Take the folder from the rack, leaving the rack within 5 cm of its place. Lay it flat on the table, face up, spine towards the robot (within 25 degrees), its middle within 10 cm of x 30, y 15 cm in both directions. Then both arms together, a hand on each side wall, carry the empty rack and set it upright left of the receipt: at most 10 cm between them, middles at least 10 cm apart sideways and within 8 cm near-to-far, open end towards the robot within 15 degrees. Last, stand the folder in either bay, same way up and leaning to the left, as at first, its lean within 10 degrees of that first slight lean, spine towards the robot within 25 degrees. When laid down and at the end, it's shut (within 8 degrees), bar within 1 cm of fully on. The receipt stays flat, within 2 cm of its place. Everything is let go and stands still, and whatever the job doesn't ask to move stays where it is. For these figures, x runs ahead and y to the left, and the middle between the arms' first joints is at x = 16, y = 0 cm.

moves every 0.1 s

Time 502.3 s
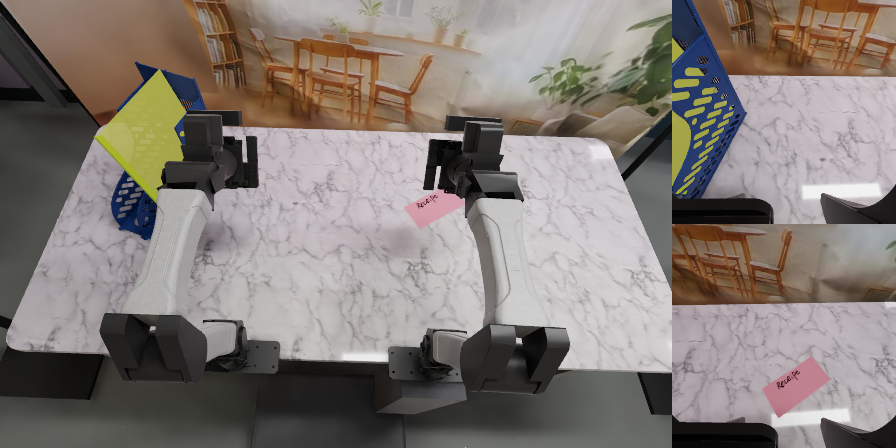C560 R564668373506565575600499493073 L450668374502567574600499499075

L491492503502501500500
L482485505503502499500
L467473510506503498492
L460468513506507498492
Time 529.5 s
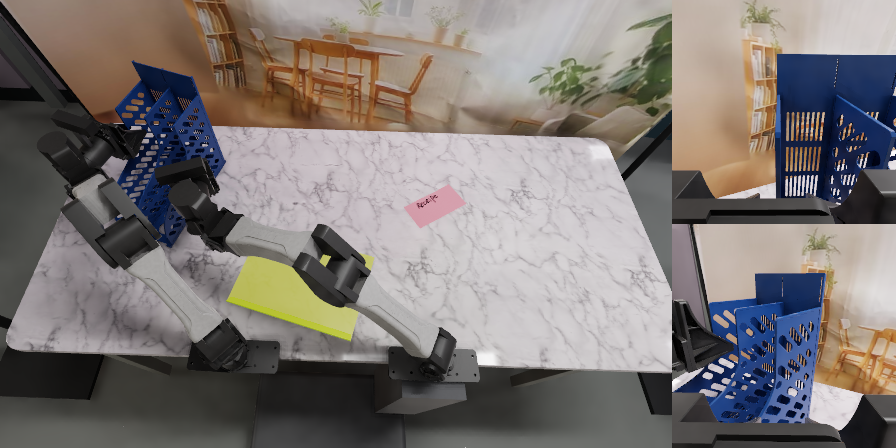C560 R419683391467502594594498533042 L378680420536501593593499464045

L497503504499497499500
L496503502499497499500
L496502502499497499500
L497503502499497499500
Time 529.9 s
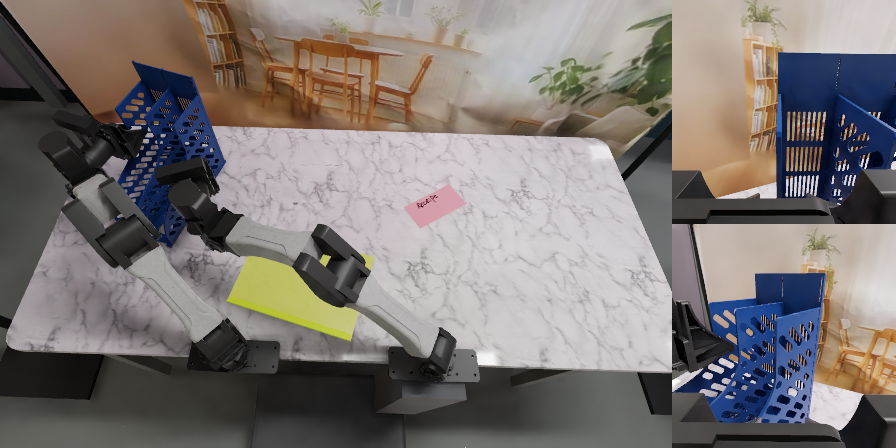C560 R419683391467502594594498533042 L378680420535501594594498465045

L497502502499497499500
L498502501
hold
hold
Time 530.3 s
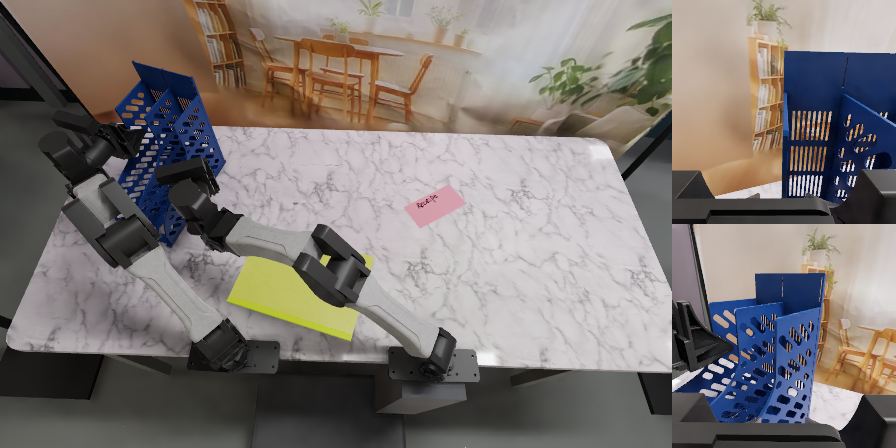C560 R419683391467502594594498533042 L377680421533501594594497467045

L501501500500500500460
L501500500500500500460
L501501500500500500472
L501501500500500500494
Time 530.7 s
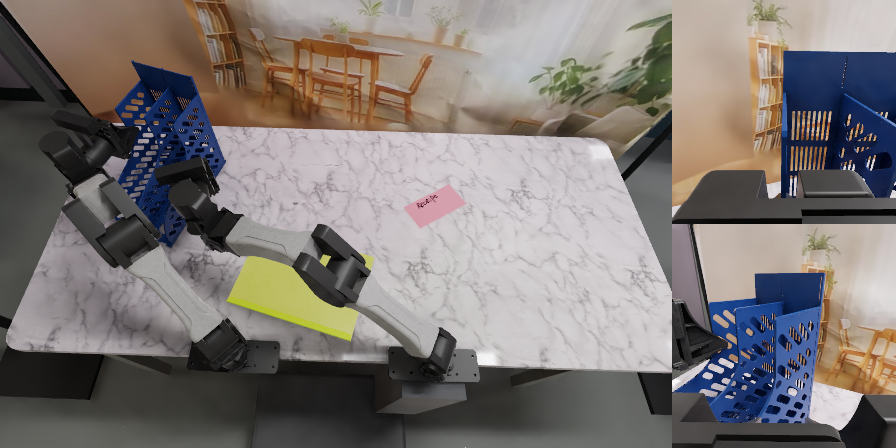C560 R419683391467502594594498533042 L377680421533501595595498467002

hold
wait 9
L503501495499498499499
L505501491499495499499
L508501485499491499499
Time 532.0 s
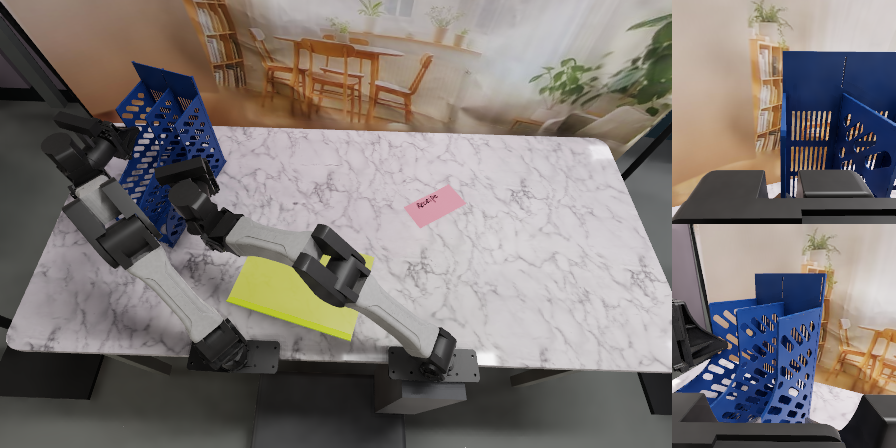C560 R419683391467502594594498533042 L377680420531501595595499469002

L510501481499489498499
L508501484498491498499
L507500486498491498499
L506500487498492498499
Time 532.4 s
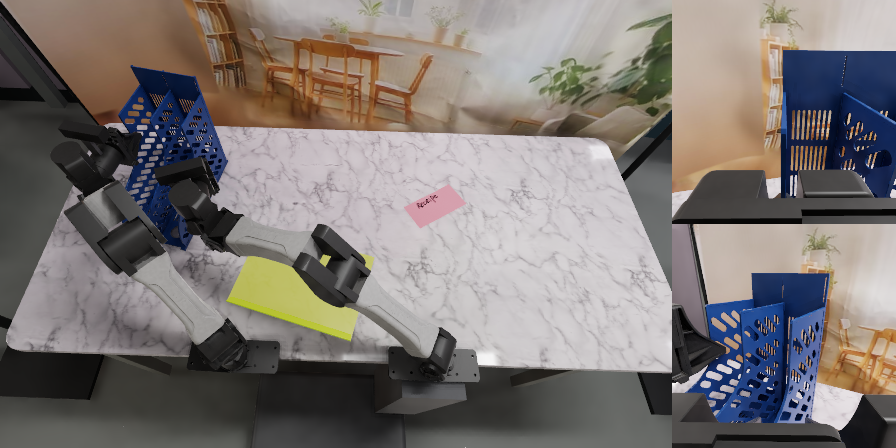C560 R419683391467502594594498533042 L380681416521501598598499479002

L506500487499492499499
L506499488499493499499
L504499490499495499499
L504499490499495499499
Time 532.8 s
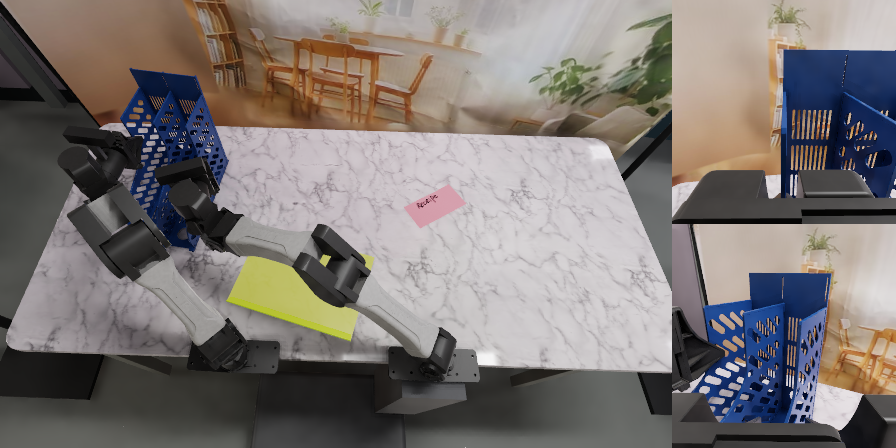C560 R419683391467502594594498533042 L381681413514501599599499486002

L505499489499495499499
L505499488499494499499
L504499490499496499499
L502499493499497499499
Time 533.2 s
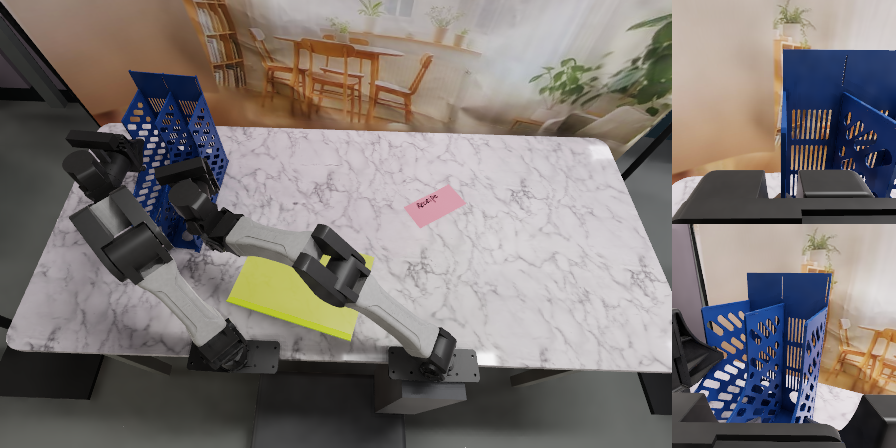C560 R419683391467502594594498533042 L382681411510501600600499490002

L502499494
L502499494
L501498495
L501499495
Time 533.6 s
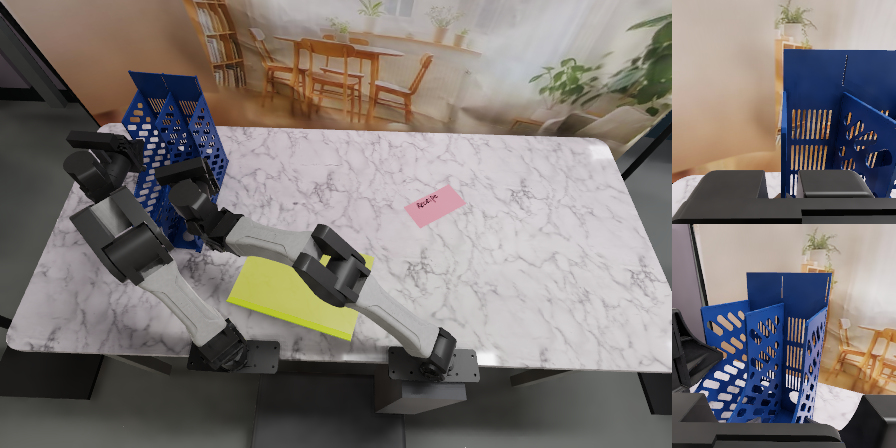C560 R419683391467502594594498533042 L382681411509501600600499491002

L501498496
L501498497
L500498498
L500498499
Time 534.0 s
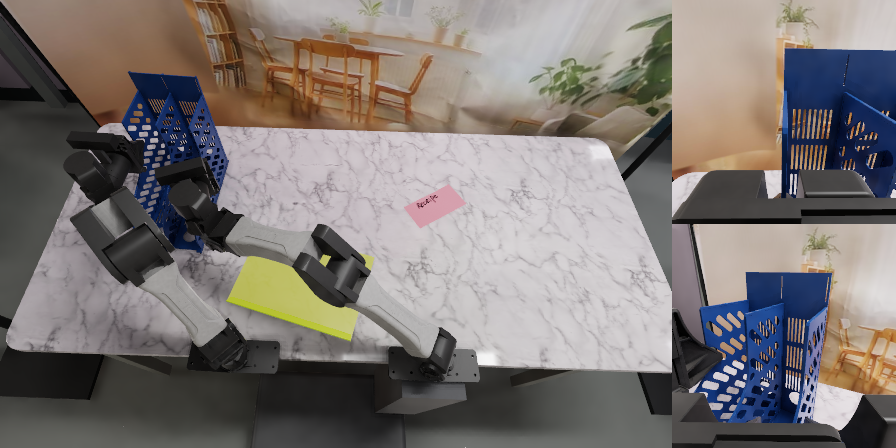C560 R419683391467502594594498533042 L382681410508502600600498492002

L500498499
L500498499
hold
hold
L501498500
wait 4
R501499508
R501499516
R500498522
R500497528
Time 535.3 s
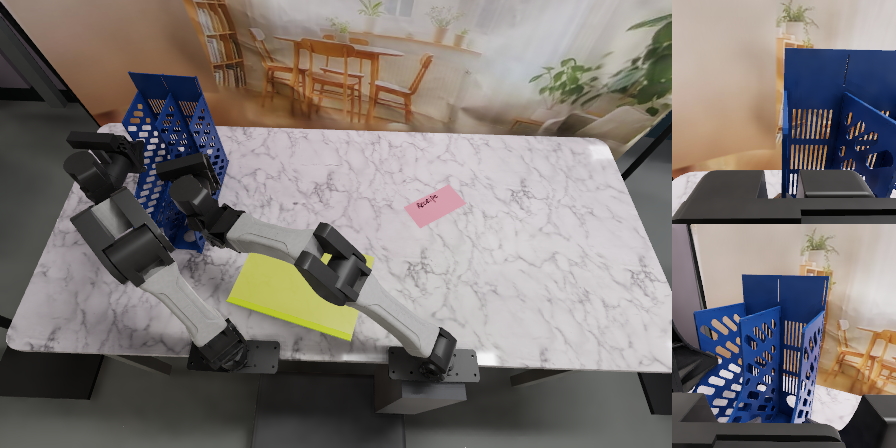C560 R420680394468502595595498532042 L383681410508502600600498492002

R498501528
R496514522
R493522515498498497500
R492523511498498497500
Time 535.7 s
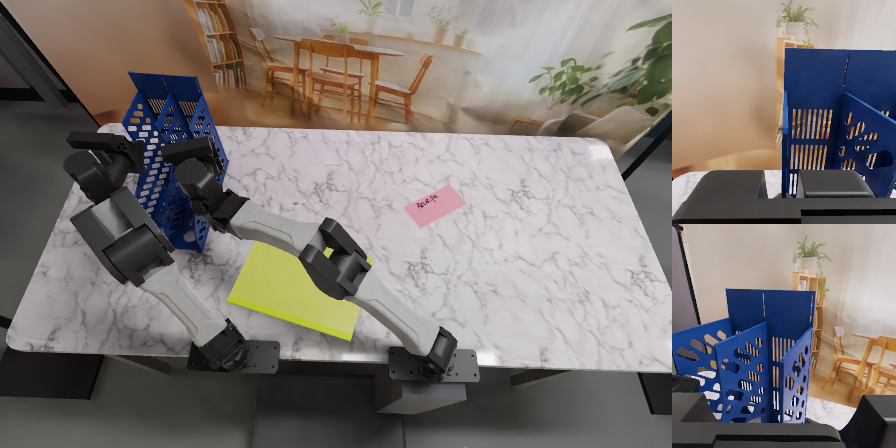C560 R422677401469500595595500531042 L383681410508502600600498492002

R492519510499498498500
R494515512
R495514513
R496516514
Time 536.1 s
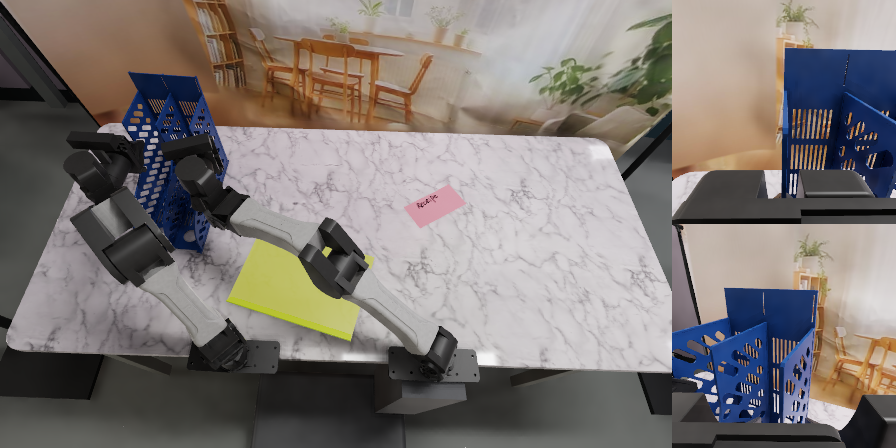C560 R421677403468500595595500532042 L383681410508502600600498492002

R496517512499498498500
R495519508498498498500
R495519505498498497500
R494517503
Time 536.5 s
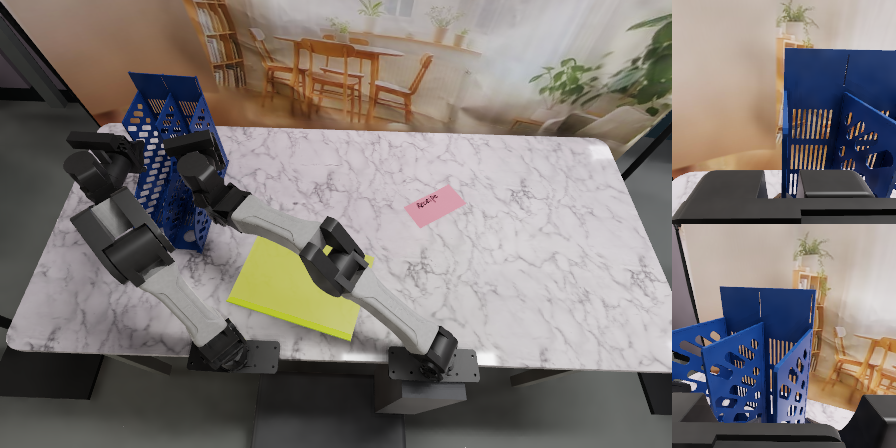C560 R421678405468501595595499532042 L383681410508502600600498492002

R494517503
R494516503
R496516503
R498512502
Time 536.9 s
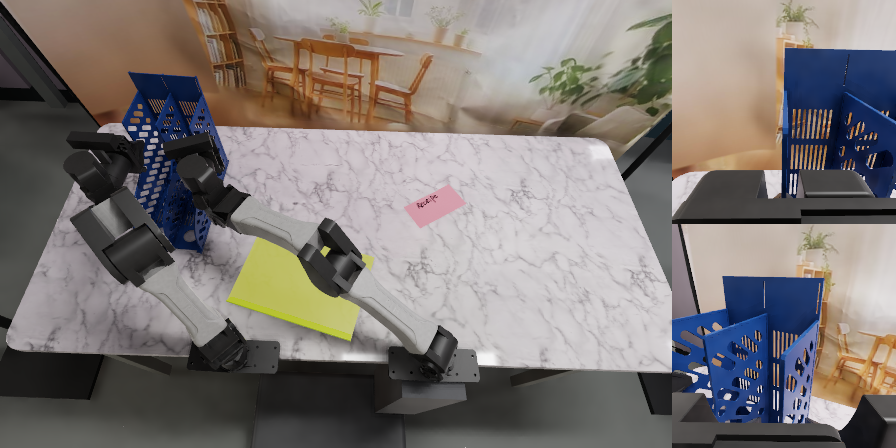C560 R420682406467503594594498533042 L383681410508502600600498492002

R499504502
R500497501
R500494501
R500497500
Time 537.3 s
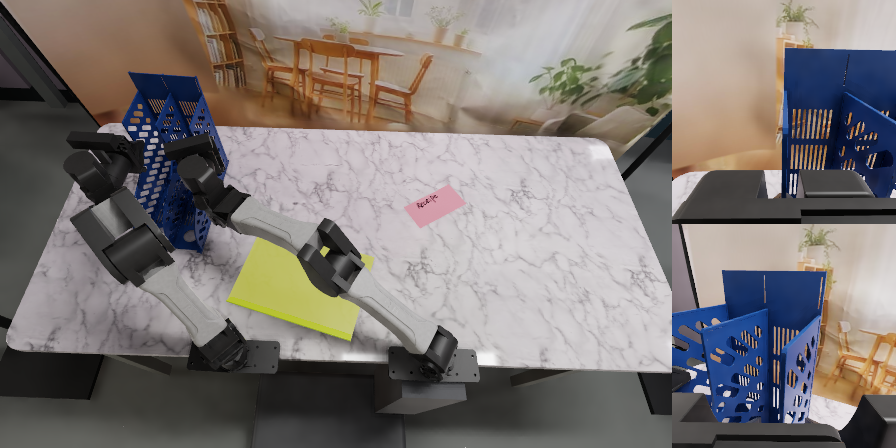C560 R420682406467503594594498533042 L383681410508502600600498492002

R500498500
hold
R500499500500500501460
R501499500500500501460
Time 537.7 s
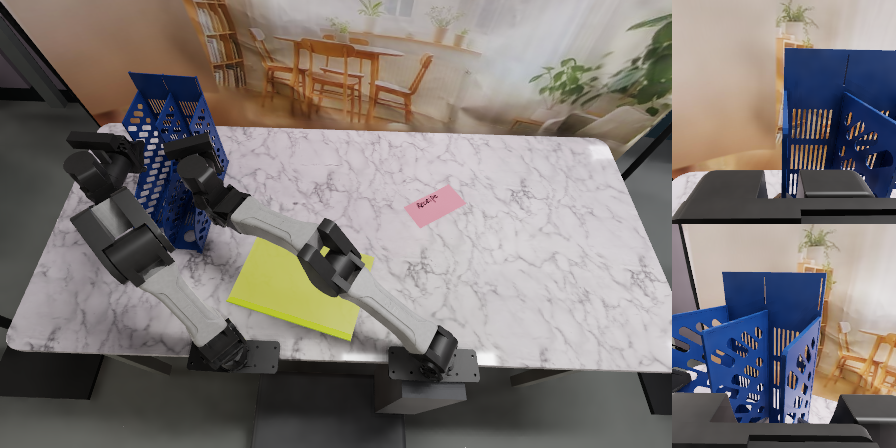C560 R420682406467503594594498533018 L383681410508502600600498492002

R501500500500500500473
R499500498500499500491
R498500498501499500491
R498500498501499499491
